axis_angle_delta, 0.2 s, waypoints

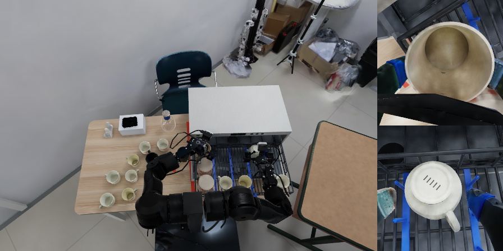R 325 -364 124, 77 -8 -64, -11 -99 -1, 79. L 335 -71 165, 27 -18 -95, -56 -83 0, 81. Camera -129 16 1263, 50 -2 -87, -7 -100 -2

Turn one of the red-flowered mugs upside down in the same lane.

right gripper: 8.0
left position: 0.6 -0.4 4.3; rotation: -0.44 -0.89 -0.14 2.3; gripper: 4.0
